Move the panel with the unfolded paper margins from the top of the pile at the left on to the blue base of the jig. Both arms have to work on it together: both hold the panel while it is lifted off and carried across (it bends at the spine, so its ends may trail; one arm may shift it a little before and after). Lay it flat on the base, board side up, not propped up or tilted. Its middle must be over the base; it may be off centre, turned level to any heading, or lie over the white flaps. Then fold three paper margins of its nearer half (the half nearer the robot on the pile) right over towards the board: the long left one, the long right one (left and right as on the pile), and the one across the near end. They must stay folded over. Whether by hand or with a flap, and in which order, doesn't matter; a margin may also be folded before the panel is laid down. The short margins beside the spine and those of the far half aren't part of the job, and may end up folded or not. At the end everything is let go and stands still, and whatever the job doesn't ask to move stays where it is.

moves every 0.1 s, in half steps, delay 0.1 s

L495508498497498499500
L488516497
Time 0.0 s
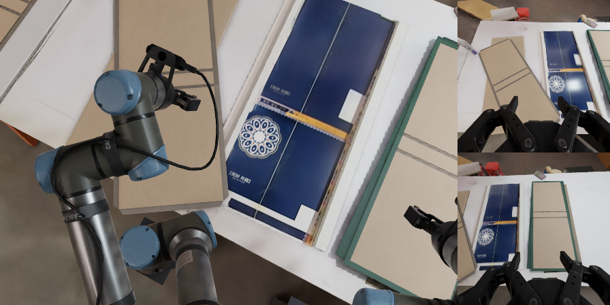C573 R616715277521587544589501455087 L470714353522587544589500455088

L470536492494494496493
L458550487490494494493
L438578477484488490484
L424594472481486489490
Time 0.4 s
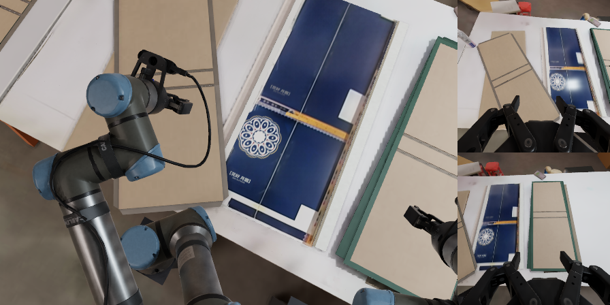C573 R616715277521587544589501455087 L464721352523589540591496459081

L416606467479484488482
L417606465479486488490
L418608459479486488482
L418608457481484487489
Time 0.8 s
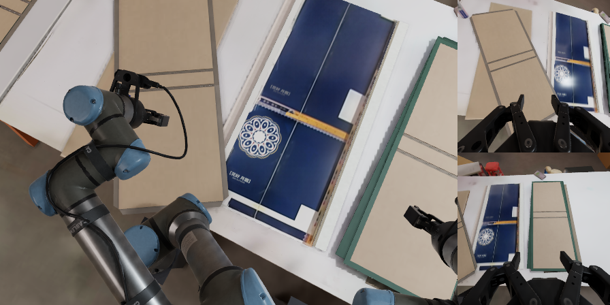C573 R616715277521587544589501455087 L447742345527592529594482470063

L417608456479484488481
L416608454479484488490
L417612447479486488483
L418612444479486488491
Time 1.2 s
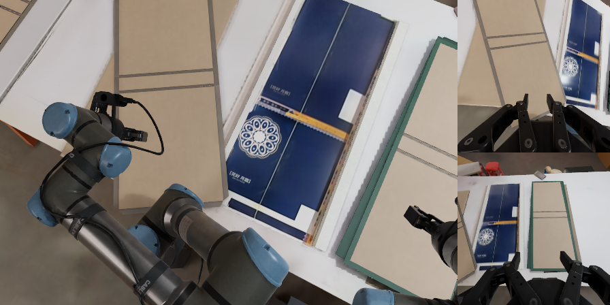C573 R616715277521587544589501455087 L432762336531593520594472483044

L417614442479486488491
L416614440479484488500
L418616435479484488500
L419614432479484488500
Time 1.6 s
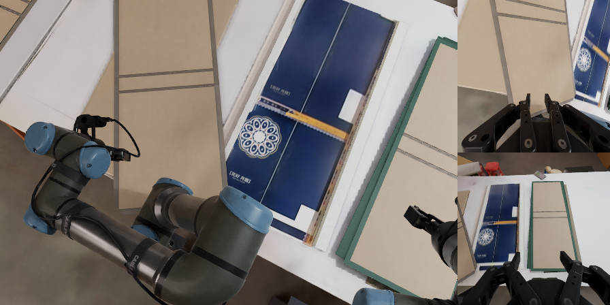C573 R616715277521587544589501455087 L419780327536592512593464494035

L429600441482488491500
L443582450485490492500
L464554466491494495500
L475536476494494496500
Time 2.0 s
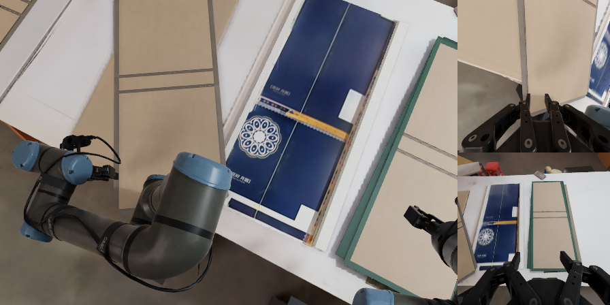C573 R616715277521587544589501455087 L407798317541591505591459505035

L489516490
L496506495
hold
hold
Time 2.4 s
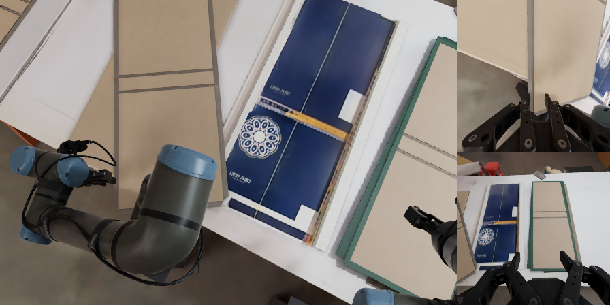C573 R616715277521587544589501455087 L404801314542591504590458508035

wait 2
L499520498
L499540498
L499552498
L502548499
L502542499
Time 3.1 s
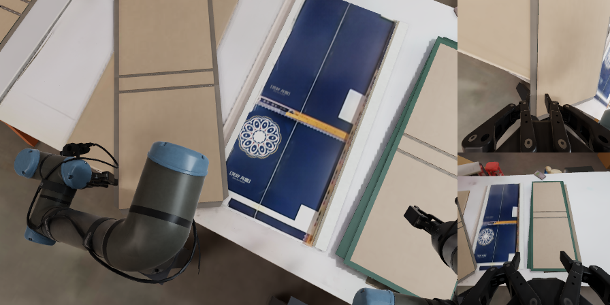C573 R616715277521587544589501455087 L404808314542591504590458508035

L504540500
L509526500
L514514502
L517502503
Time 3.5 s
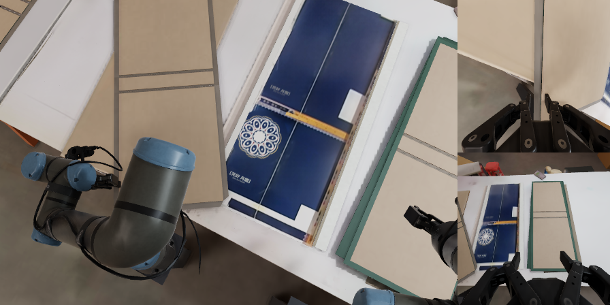C573 R616715277521587544589501455087 L405813314542591504590458508035

L517500503
L514492502
L510484502
L507480501
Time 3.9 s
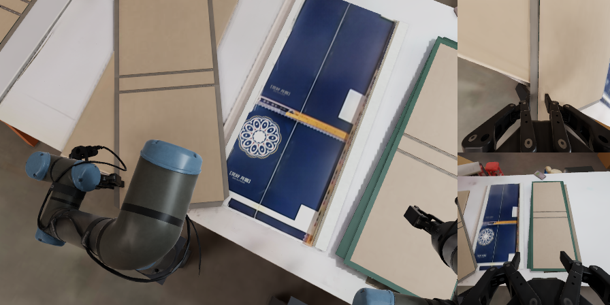C573 R616715277521587544589501455087 L408813314542591504590458508035

L505482502
L503488521
L500494538
L496498571
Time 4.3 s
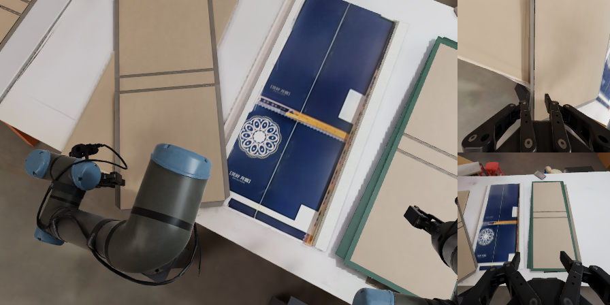C573 R616715277521587544589501455087 L409810317542591504590458508035

L496500588
L493498605
L491500606
L487500588
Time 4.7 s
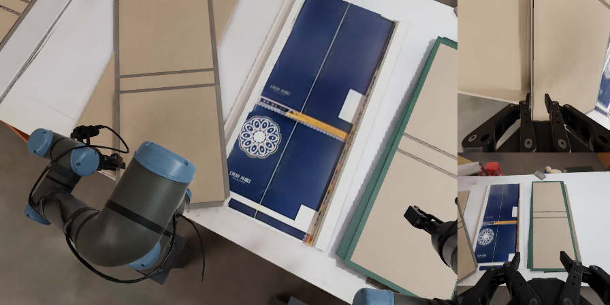C573 R616715277521587544589501455087 L408810334542591504590458508035

L486500569
L482506533500500500492
L483514515500500500492
L485516501500500500478
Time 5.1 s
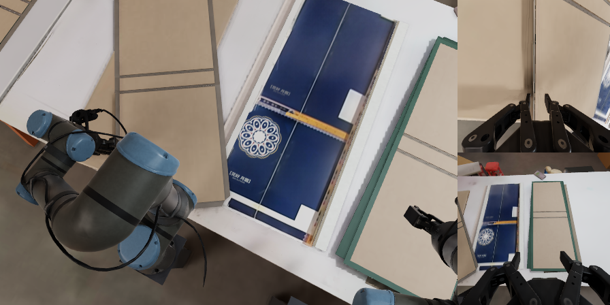C573 R616715277521587544589501455087 L405811342542591504590458508028

L488510499500500500484
L493502499500500500473
L496500500500500500486
L498494501500500500488
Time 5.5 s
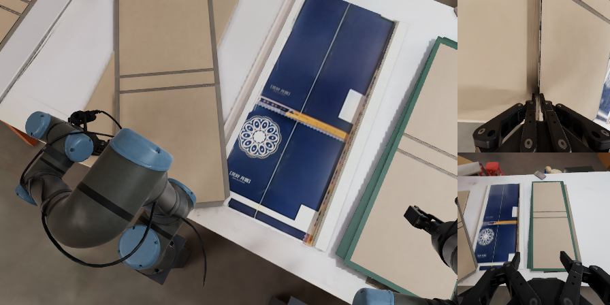C573 R616715277521587544589501455087 L404812342542591504590458508008

L498490501
L495488504500502500500
L489490510
L478494519500506500500
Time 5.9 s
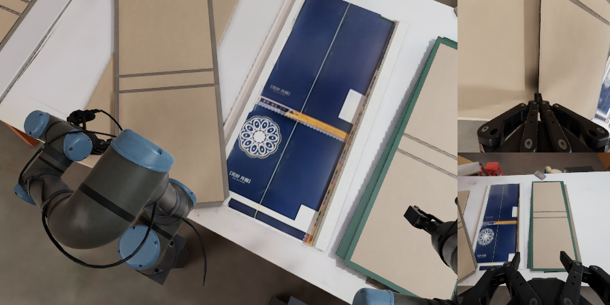C573 R616715277521587544589501455087 L404811343542591503590458508003

L472498525500508500500
L458500538500512500498
L451500546502514499498
L445500553502514499498
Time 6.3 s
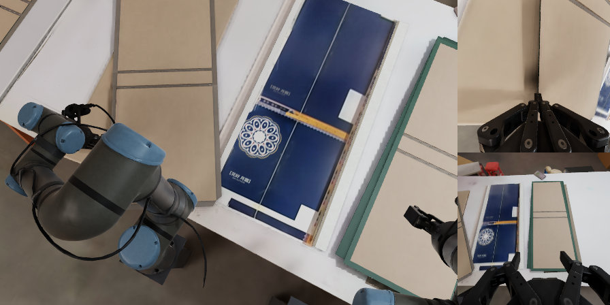C573 R616715277521587544589501455087 L398810348542591501591458504003

L447502552500514500498
L446502555500514500498
L446500555500516500498
L454500548500512500498
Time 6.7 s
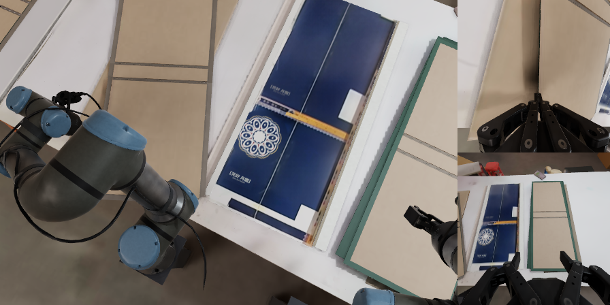C573 R616715277521587544589501455087 L388810357542591498590458495003

L464500540500510500498
L477504526500506500498
L484504517
L495508507500502500514
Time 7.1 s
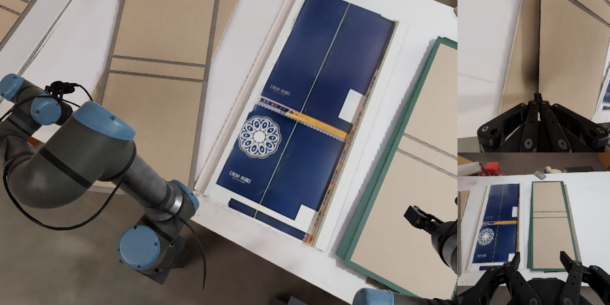C573 R616715277521587544589501455087 L382810363542591495590458490003

L497508504500502500514
L499502503500502500533
L501496502500502500522
L500476496500500500519
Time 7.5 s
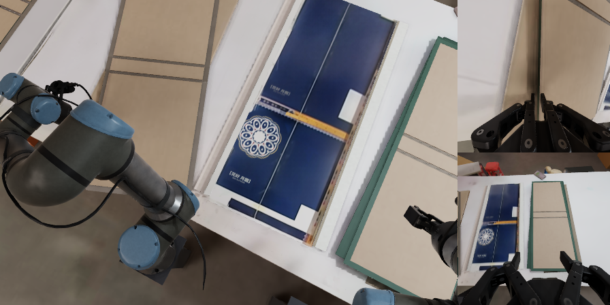C573 R616715277521587544589501455087 L381811364542591495590458490023

L500460491500500500507
L496448482
L496448478
L495462467504500503500
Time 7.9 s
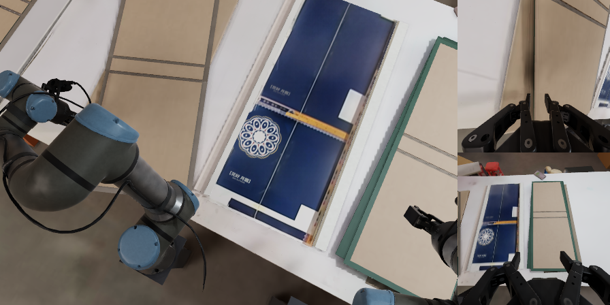C573 R616715277521587544589501455087 L381803361542590495590457490035

L497478461
L501492446508500507500
L506492437510498511500
L509492422516498515500
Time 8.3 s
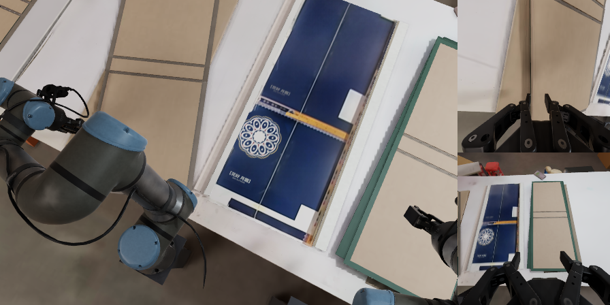C573 R616715277521587544589501455087 L381800352539592499592461489035

L510492413517496516500
L512494399521496521500
L514496391523494525500
L517496379528496526500
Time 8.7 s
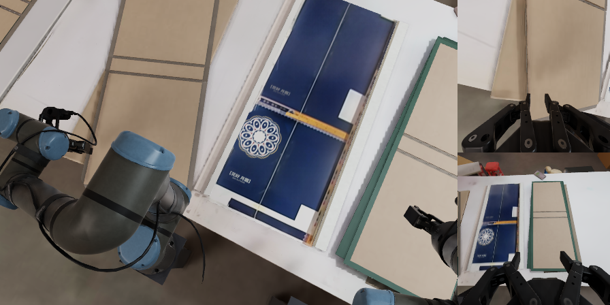C573 R616715277521587544589501455087 L384799335527596511596475487035

L518496372529496528500
L519496360533494531500
L521498355533494533500
L512500405522496523500
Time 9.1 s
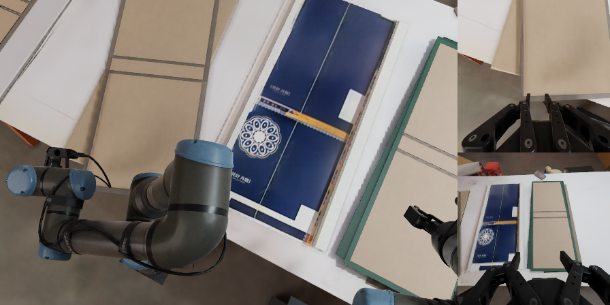C573 R616715277521587544589501455087 L388799310509595530599495488035

L503500461508498512500
hold
hold
hold
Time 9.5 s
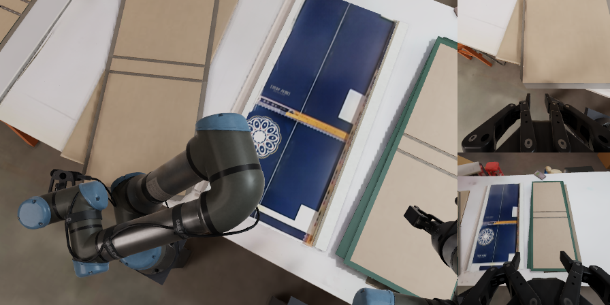C573 R616715277521587544589501455087 L388798305503594534599500489035

hold
R493504508 L500516500
R484508517499498503500 L499532498
R463520542497496504500 L500562500
R448530558496494506500 L500580500
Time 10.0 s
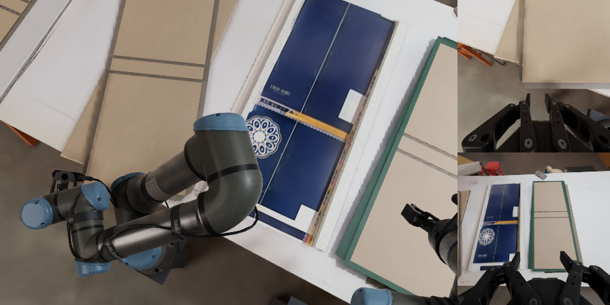C573 R614716279520588543590501456087 L388802305503594534599501489035

R421544589495494507490 L502582504
R407554602492492511490 L502572504
R393560615492490511485 L503544510
R393560611493490512494 L502526514
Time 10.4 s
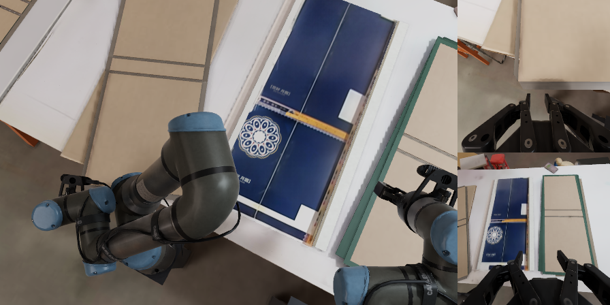C573 R597725297512591540592505460077 L388817305503594534599501489035

R392560609493490512490 L502502519
R395562605491490513495 L502496519
R395560605493490512490 L501482517
R395558605493492512494 L499470516
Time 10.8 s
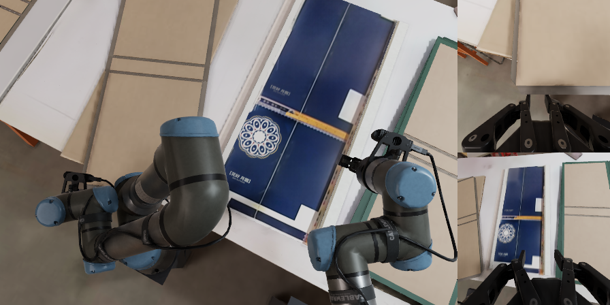C573 R578736316503593536593510466067 L389817308504594534599500489035

R394560604493490512489 L501468521
R394560602493490512494 L501474526
R394562597493490512490 L503486534
R394562597492492511495 L501490539
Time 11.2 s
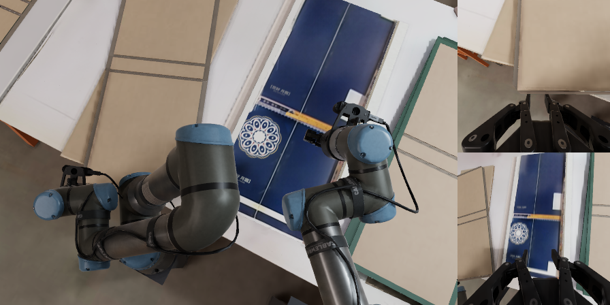C573 R559747335494595531594516471056 L389812313503594534599500489035

R395564595492490511490 L503498543
R396564594493490512494 L503502543
R397564591493490512489 L502502532
R396564589493490512494 L502500523
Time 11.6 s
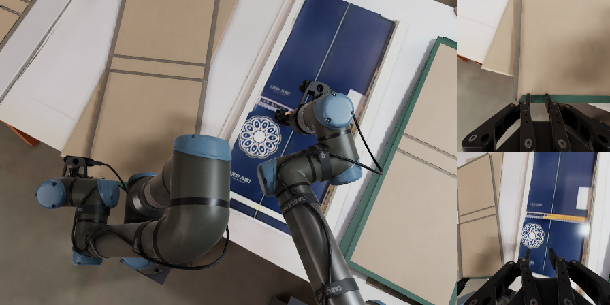C573 R542758350486595526595521475045 L390812319504594534599500489035

R395566586492490511490 L500484513
R395566586493490512495 L498472510
R396566583493490512495 L495466513499500498500
R396568583493490512500 L495472518
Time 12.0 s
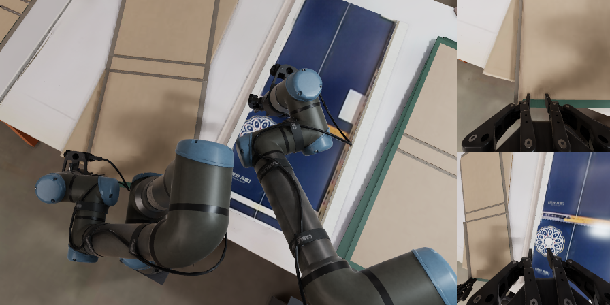C573 R524770366477595521594527480035 L390809322504594534599500489035

R396568579493490512500 L493478532495500494500
R396570579493490512500 L492478539491500491500
R397570576493490512500 L486480555486502485500
R397570576492490511500 L485482561483504484500
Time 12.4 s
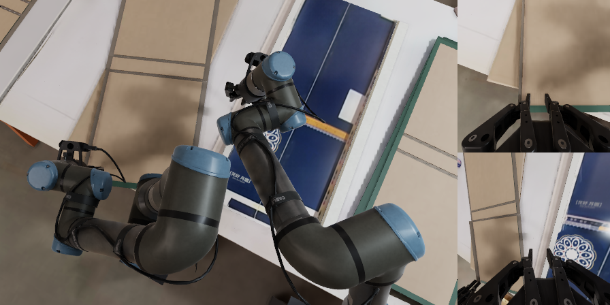C573 R502784382468594514593534485035 L389804329509595529599494488035

R399570571492490511500 L481484576479504479500
R398572569492490511500 L480486583478504477500
R412564557494492510500 L473488597474504473500
R427554546495494509500 L472490604473506471500
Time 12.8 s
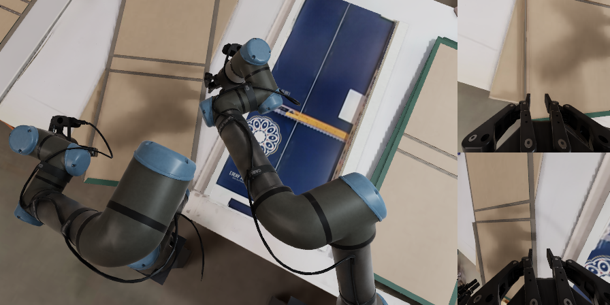C573 R484796395461592507591540488035 L385802343523596515597478488035

R454534529496496506500 L469494617467506469500
R469524519497496504500 L468496624466508465500
R486510507 L479500581476504478500
R492506502 L490500536491502491500
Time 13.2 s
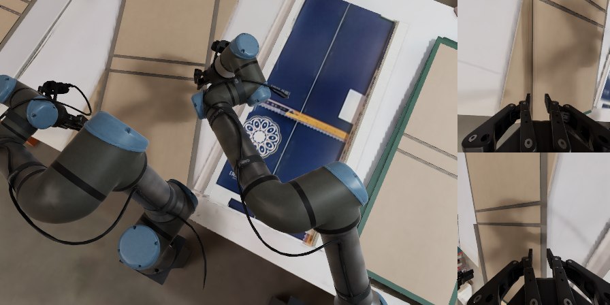C573 R478801399458591505590542490035 L379801364542591495590458490035

hold
hold
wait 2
R502518504 L505502502500500500509
R503536507 L511506504500500500509
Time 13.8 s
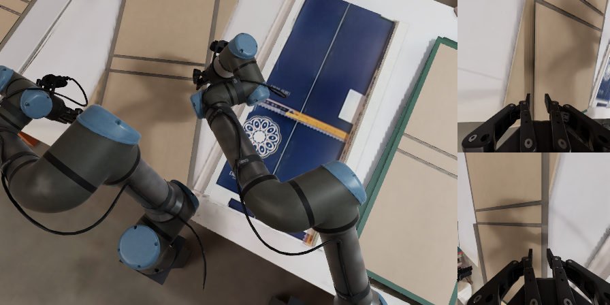C573 R478801399458591504590542490035 L379801364542591495590458490035

R503546507 L513512505500500500515
R503544505 L512516503500500500506
R499540503 L510528502499500498507
R498540501 L509538500
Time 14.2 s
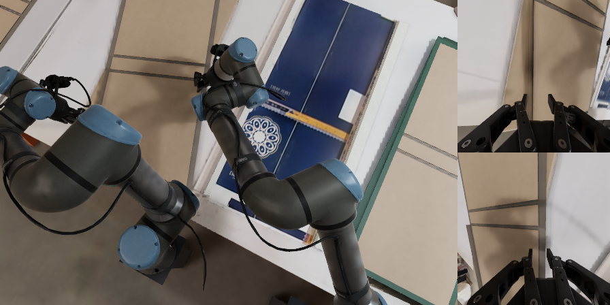C573 R478809400458591505590542490035 L381803365541591496590458490050

R494526501 L509540500
R487516502 L511536499
R483504501 L511524499500500500495
R484500503 L511514499500500500495
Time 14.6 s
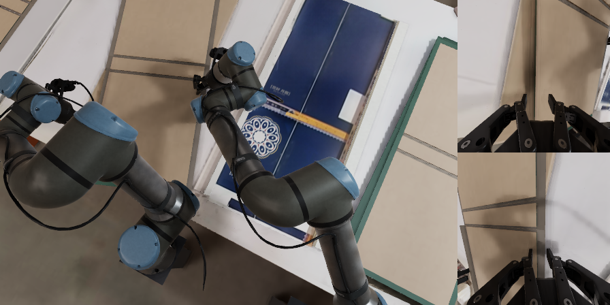C573 R476813400458591504590542490035 L383810364542591495590458490051

R489492501 L509502500500500500484
R492486502 L507498501500500500488
R494482501 L503498501500500500489
R493476503
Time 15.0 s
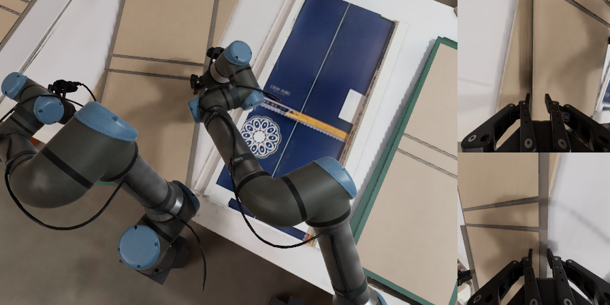C573 R474813400459591504590542490035 L384810364542591495590458490036

R503488501500502500491 L494506501500500500492
R515500499500502500491 L486512502500500500492
R517506499500500500478 L483514501500500500478
R515504499503500501486 L486510502500500500484
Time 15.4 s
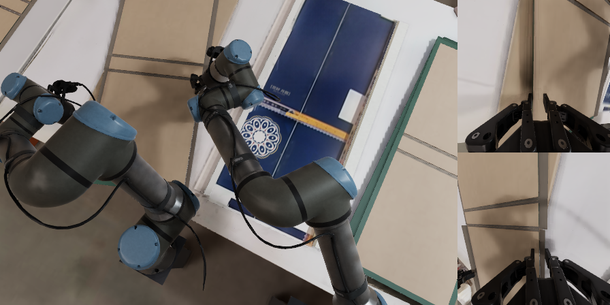C573 R475812400459591504590541489025 L383811365542591496590458490028

R504498500503500501475 L494504501500500500473
R504496500500500500487 L496502502500500500486
R502492504500500500488 L499500498500500500488
R503494501 L500498500
